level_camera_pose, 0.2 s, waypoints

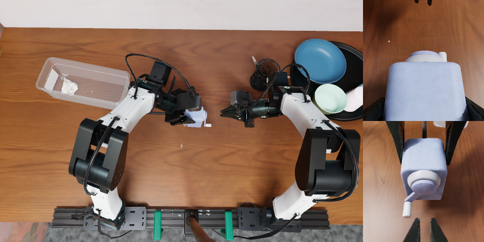R 150 773 296, -88 47 5, 6 1 100, 7. L 43 791 302, 74 67 -6, -7 -2 -100, 57. Camera 895, 1 94 33, 100 -1 0
R537693324412547505506501600007 L511698326574567494493498400057

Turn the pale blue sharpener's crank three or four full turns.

L512698326576565494493499400016
